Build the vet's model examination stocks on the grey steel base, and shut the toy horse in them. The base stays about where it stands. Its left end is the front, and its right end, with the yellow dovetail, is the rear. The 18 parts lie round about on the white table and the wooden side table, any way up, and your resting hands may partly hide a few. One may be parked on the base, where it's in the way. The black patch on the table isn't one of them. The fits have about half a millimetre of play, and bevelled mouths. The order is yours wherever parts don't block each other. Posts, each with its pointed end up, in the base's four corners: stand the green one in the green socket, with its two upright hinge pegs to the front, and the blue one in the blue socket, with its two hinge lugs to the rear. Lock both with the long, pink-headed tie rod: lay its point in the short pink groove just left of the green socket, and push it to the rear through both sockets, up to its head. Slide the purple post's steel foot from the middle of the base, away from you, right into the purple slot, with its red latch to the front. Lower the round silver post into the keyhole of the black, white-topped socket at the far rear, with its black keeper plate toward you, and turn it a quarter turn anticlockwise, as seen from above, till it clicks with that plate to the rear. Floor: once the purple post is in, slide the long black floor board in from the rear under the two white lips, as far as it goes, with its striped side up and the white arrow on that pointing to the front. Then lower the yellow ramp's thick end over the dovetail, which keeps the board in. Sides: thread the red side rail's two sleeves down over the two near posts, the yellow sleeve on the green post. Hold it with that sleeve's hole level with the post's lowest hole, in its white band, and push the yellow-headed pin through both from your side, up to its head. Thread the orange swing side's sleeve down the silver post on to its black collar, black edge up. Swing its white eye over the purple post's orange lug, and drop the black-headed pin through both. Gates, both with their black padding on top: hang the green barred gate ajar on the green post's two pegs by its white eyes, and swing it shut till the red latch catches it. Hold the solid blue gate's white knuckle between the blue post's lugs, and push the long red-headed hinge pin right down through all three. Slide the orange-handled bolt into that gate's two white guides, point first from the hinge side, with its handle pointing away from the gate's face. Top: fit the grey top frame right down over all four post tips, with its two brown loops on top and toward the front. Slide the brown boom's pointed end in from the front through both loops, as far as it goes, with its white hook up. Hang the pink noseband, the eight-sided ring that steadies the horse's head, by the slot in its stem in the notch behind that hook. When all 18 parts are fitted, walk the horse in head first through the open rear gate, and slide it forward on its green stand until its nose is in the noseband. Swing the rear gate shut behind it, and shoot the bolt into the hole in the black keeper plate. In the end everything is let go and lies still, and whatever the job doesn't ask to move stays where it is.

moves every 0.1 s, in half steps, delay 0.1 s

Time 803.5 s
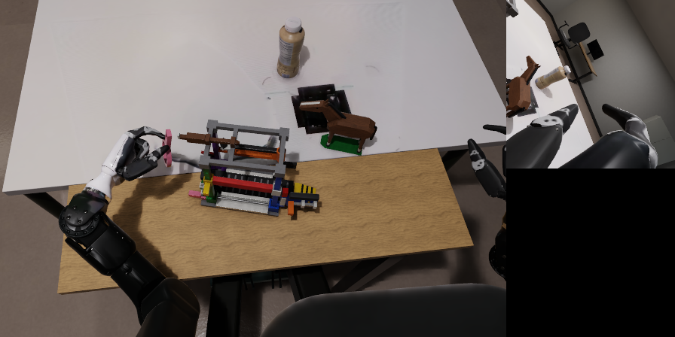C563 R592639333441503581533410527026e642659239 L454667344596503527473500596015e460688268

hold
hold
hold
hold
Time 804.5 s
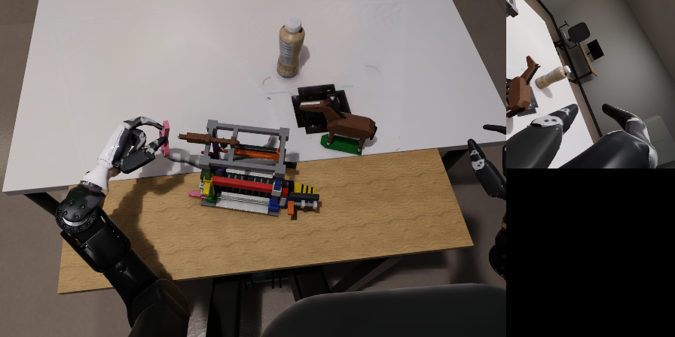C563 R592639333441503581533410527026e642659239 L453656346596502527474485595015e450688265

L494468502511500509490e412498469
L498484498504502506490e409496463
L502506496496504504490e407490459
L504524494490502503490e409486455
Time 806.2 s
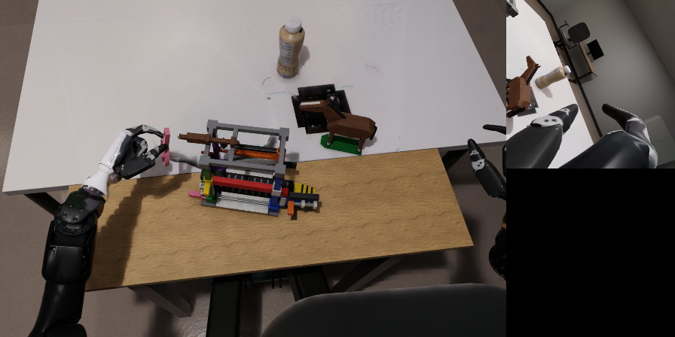C563 R592639333441503581533410527026e642659239 L453666344597503526474501597015e415681249

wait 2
L506504498500496502490
L512506497
L514506495500496500490
L508504499
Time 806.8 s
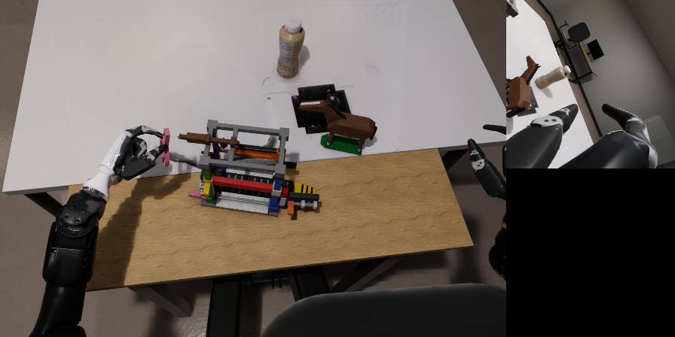C563 R592639333441503581533410527026e642659239 L453666344596504529471500596015e415682248

L506502498e492494497
Le490492499
hold
hold
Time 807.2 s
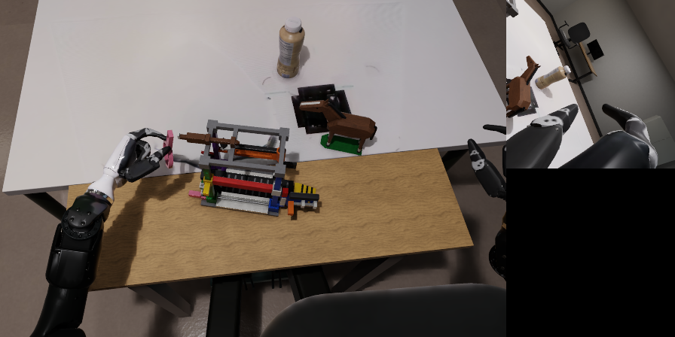C563 R592639333441503581533410527026e642659239 L454668344595504530470502595015e415682247

hold
hold
hold
hold
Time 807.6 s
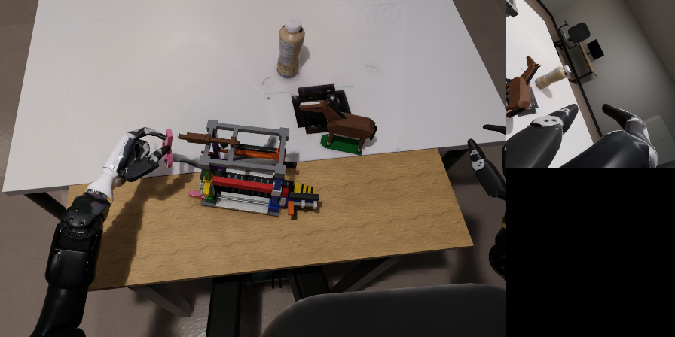C563 R592639333441503581533410527026e642659239 L454667344595504529471501596015e415682248

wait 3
L504498500500504500490
L510494501502506500490
L508494501
L506500500e488488501
L508502499e484486499
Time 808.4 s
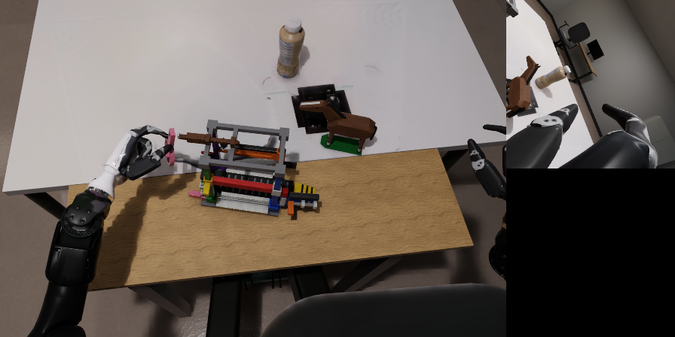C563 R592639333441503581533410527026e642659239 L456666343596503527473500596015e414681248

L506504500
L506502500
L504502500
L502504500e488488499
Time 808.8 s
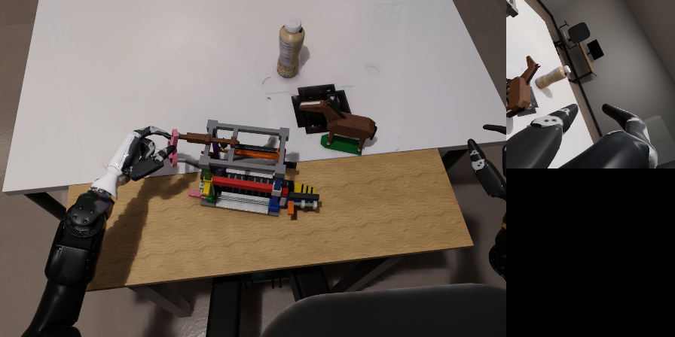C563 R592639333441503581533410527026e642659239 L457666343596503527473500596015e412679248

L500506500e484486499
L498510500
L498508500
L500508500
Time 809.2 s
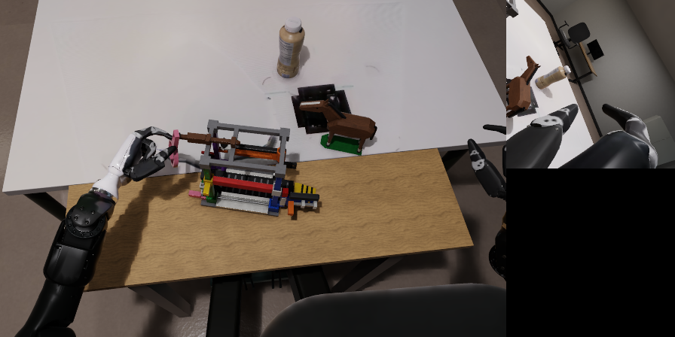C563 R592639333441503581533410527026e642659239 L457667343596503527473499596015e411678248

L500510500
L500510500e488488499
L500510500e486484501
L500512500
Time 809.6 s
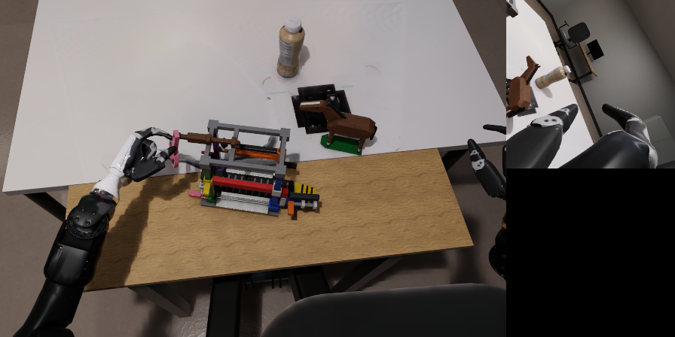C563 R592639333441503581533410527026e642659239 L457668343596503527473499596015e410677248

L500510500
L500508500
L500510500
L500510500
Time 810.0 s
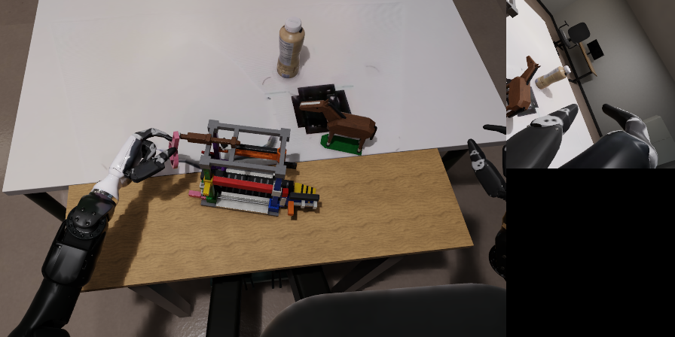C563 R592639333441503581533410527026e642659239 L457668343596503527473499596015e409676248

L500510500e492490501
L500510500e490488501
L500512500
L500500500500500500490
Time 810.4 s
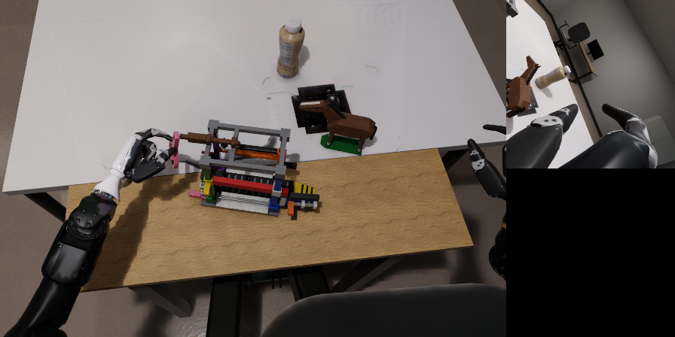C563 R592639333441503581533410527026e642659239 L457668343596503527473499596015e408675248

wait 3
L500504500498500502490
L500504500496500502490
L500506500
L500508500
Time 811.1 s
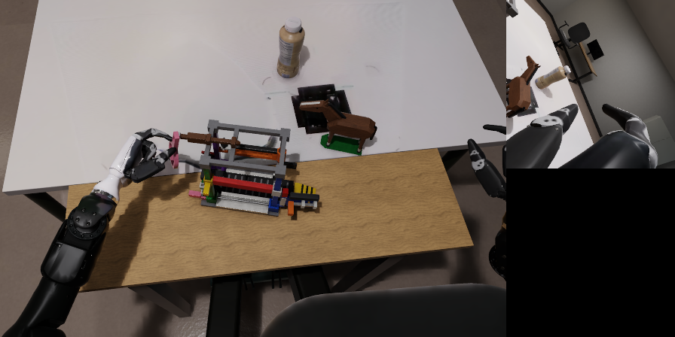C563 R592639333441503581533410527026e642659239 L457668343596503527473499596015e408674248

L500510500
L500510500e492490501
L500510500e492490501
L500512500
L500510500
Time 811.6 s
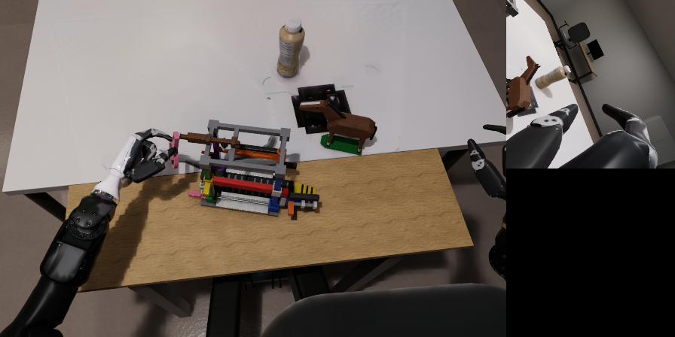C563 R592639333441503581533410527026e642659239 L457669343596503527473499596015e407673248

L502506500
L502504500
L502504500
L502504500
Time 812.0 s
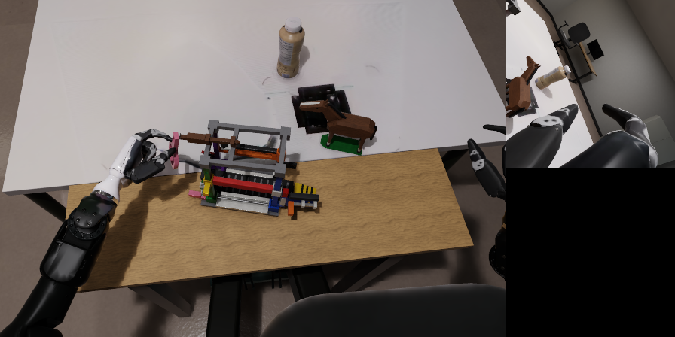C563 R592639333441503581533410527026e642659239 L457670344596504527473500596015e407673248

L502504500
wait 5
L500500500
L500498500
L500494502
L502492504
L502494502
L502494500
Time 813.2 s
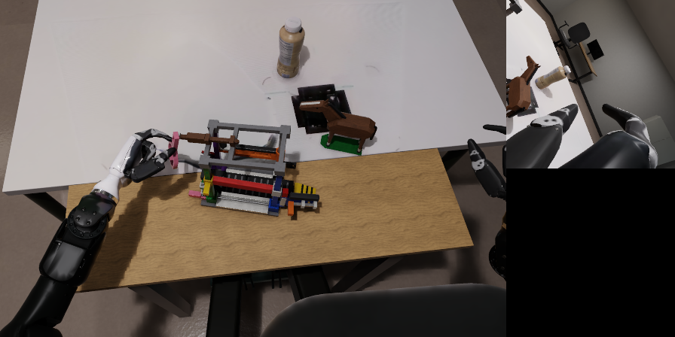C563 R592639333441503581533410527026e642659239 L457670344596504527473500596015e407673249

L500494500
L500496500
L500496500
L500496500
L500496500
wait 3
L498498498
L498498496
L500496496
hold
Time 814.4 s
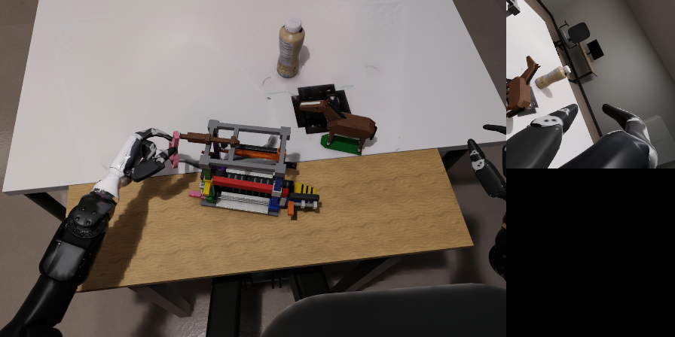C563 R592639333441503581533410527026e642659239 L457669344596504527473500596015e407672249

hold
Le492490499
Le492490499
hold
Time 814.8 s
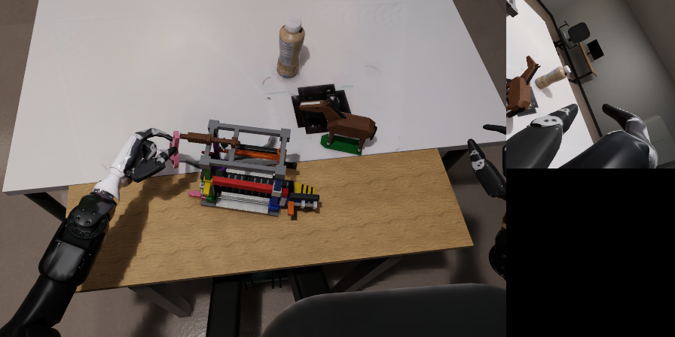C563 R592639333441503581533410527026e642659239 L457669344596503527473500596015e406672249

hold
hold
L500500502
L502502504504500500490
L500500506
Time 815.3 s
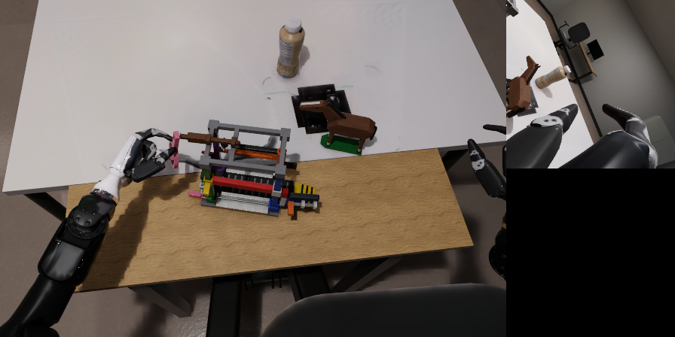C563 R592639333441503581533410527026e642659239 L457668344596504527473499596015e406672249

L500500506504500498490
L502500506
L504500506504500498490
L502500506
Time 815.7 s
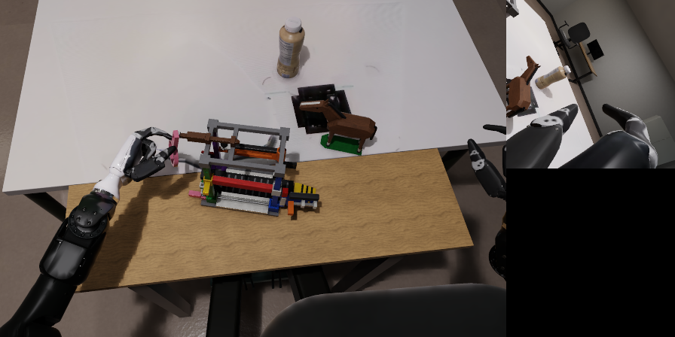C563 R592639333441503581533410527026e642659239 L457668344596503527473496596015e407672249

L502500506
hold
hold
hold
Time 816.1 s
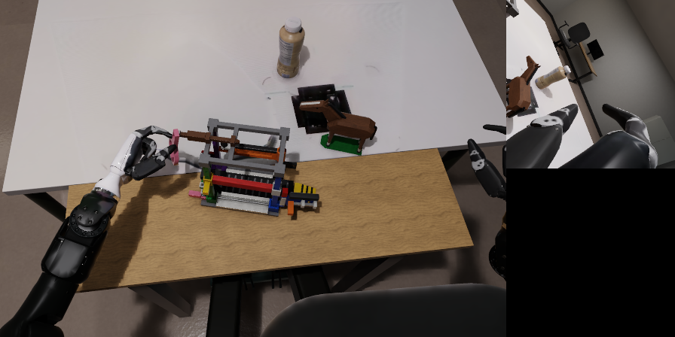C563 R592639333441503581533410527026e642659239 L457668345596502527473496596015e407672250

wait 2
L502500504
L502500504
L502500504
L502500504
L502500504
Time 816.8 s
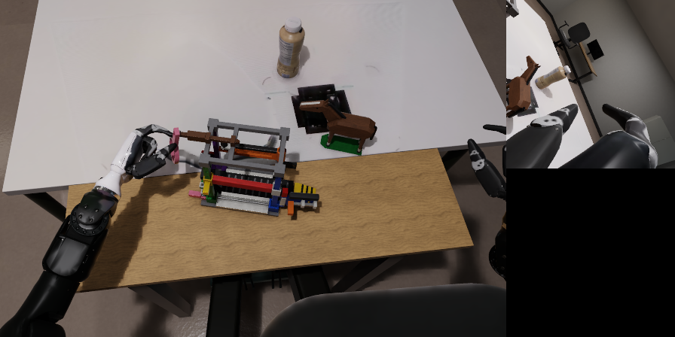C563 R592639333441503581533410527026e642659239 L457668346596502527473496596015e408672251

L502500504
hold
hold
hold
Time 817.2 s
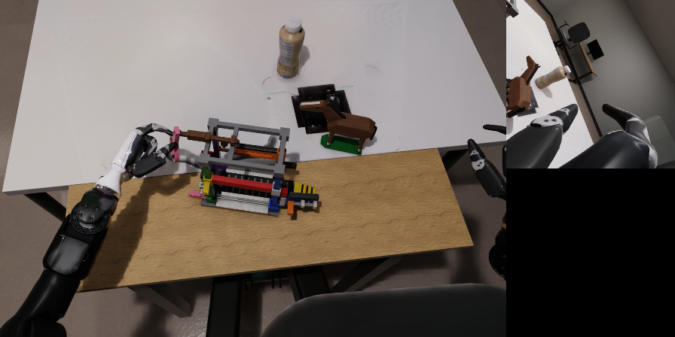C563 R592639333441503581533410527026e642659239 L457668346596502527473496596015e408672252

L500500500
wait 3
L502502500500508494490
L504504502499518490490
L504506504499522488490
L504504506499520488490
L506504506499520488490
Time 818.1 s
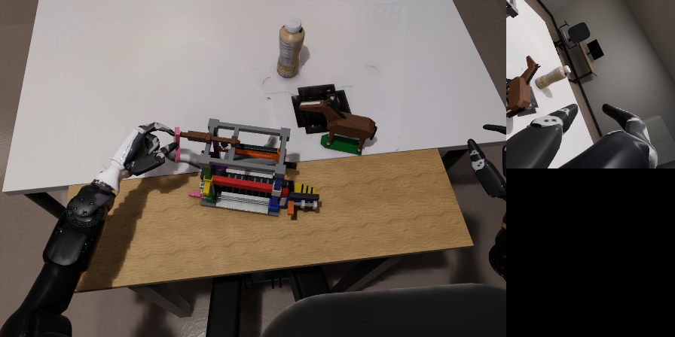C563 R592639333441503581533410527026e642659239 L458669347599493511489497599015e411672256

L506504506499520488490
L506504506497520488490
L508502507497520488490
L508502507499520490490e545504542
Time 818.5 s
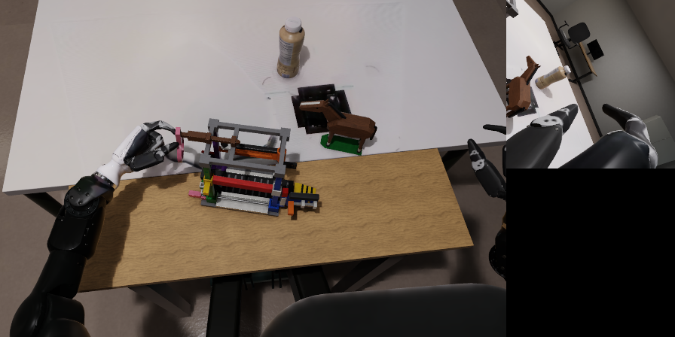C563 R592639333441503581533410527026e642659239 L459669347599485496504499600015e417672263

L508502507499520488490e551502546
L507498509499518486490
L507496509501518486490
L503492508501510492490
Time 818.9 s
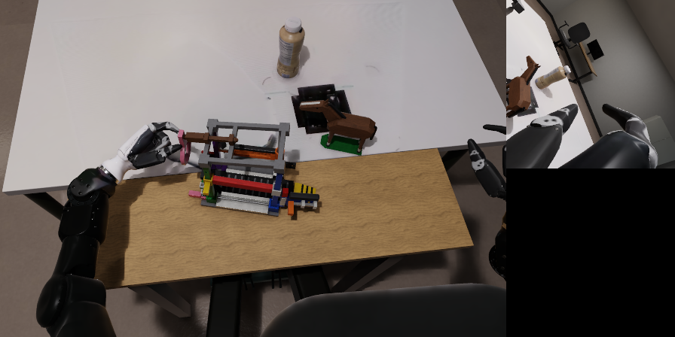C563 R592639333441503581533410527026e642659239 L461671347596477482518499598015e424671270

L505490508
L500492504
L496496502
L494498502
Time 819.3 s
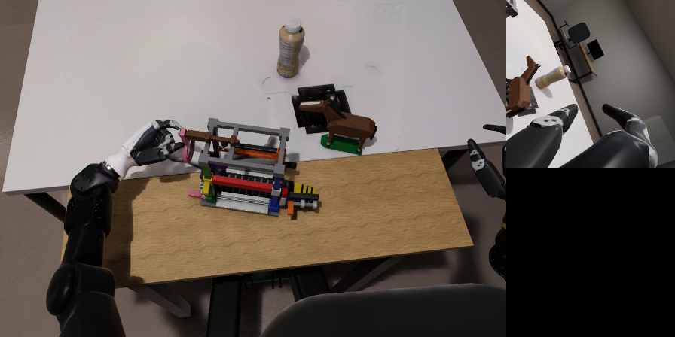C563 R592639333441503581533410527026e642659239 L462670348595477481519499598015e426670272

L494498502
L496498502
L498498502
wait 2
L498498498
L498498496
L498500494
L499500492
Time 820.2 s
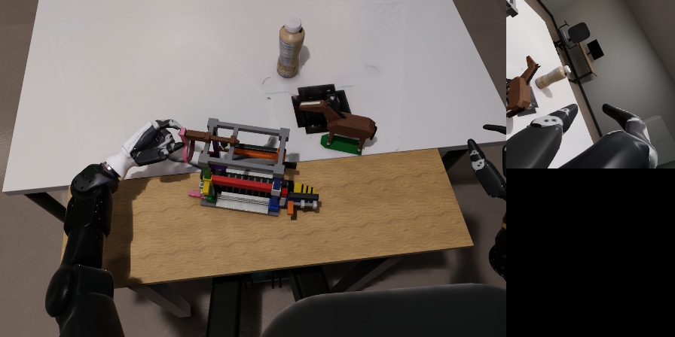C563 R592639333441503581533410527026e642659239 L462670347595476482519499598015e425670271

L498502494
L498502496
hold
hold
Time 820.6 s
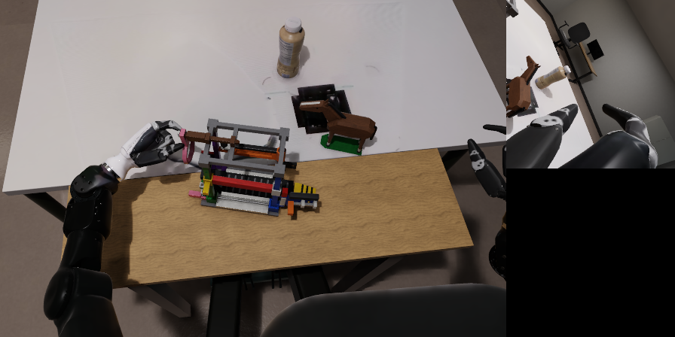C563 R592639333441503581533410527026e642659239 L462670347595476482518499598015e425671271

L498500498502500500527
L500500498502500500527
L500500498500500500518
L500502498500500500505
hold
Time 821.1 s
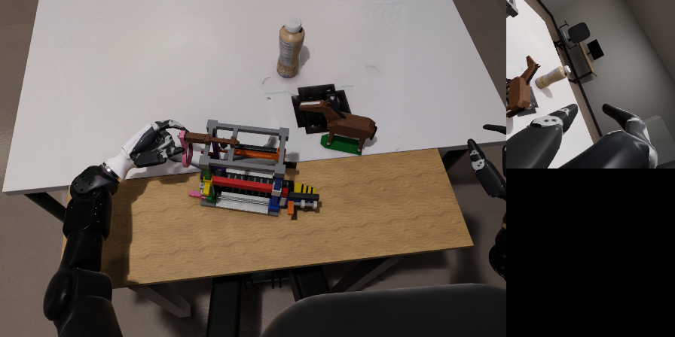C563 R592639333441503581533410527026e642659239 L462670347595476482519499598032e425671270

hold
hold
L490496501
L480494502
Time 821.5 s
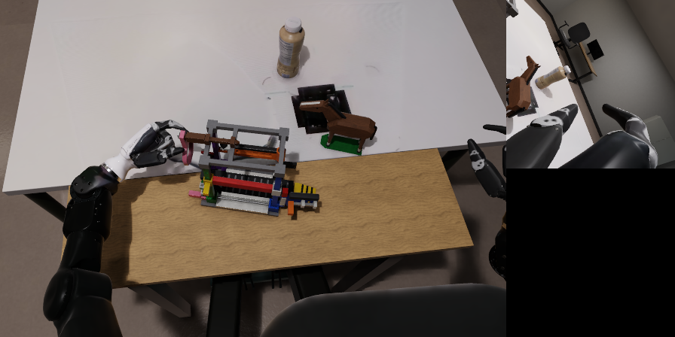C563 R592639333441503581533410527026e642659239 L461670347595476482518499598032e424671271

L476492504
L484490505
L490492505
L488492503
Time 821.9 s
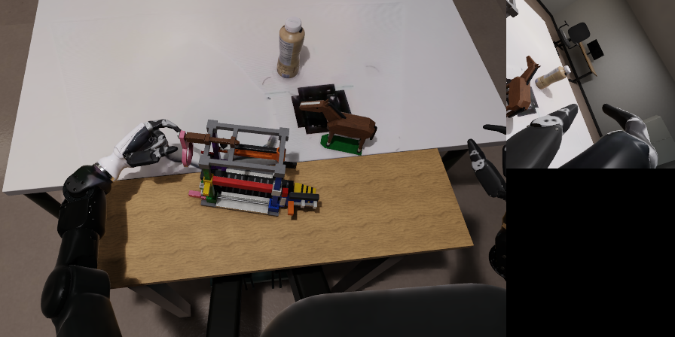C563 R592639333441503581533410527026e642659239 L458670347596476482518499598032e424669272

L486490503
L486490503
L484490505
L490492503
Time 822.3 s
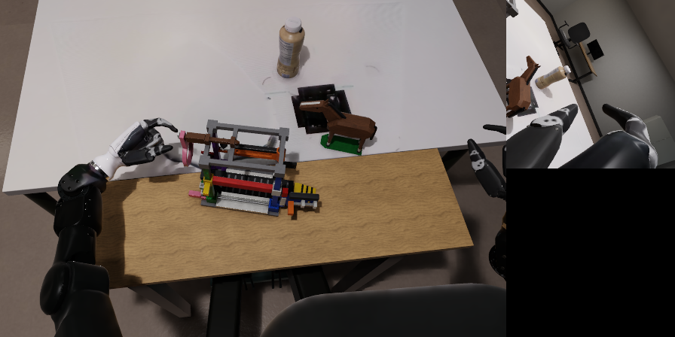C563 R592639333441503581533410527026e642659239 L455669348595476482518500598032e424667273

L498494502
L500496500
hold
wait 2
R494504524490496505539 L473508492504492506500
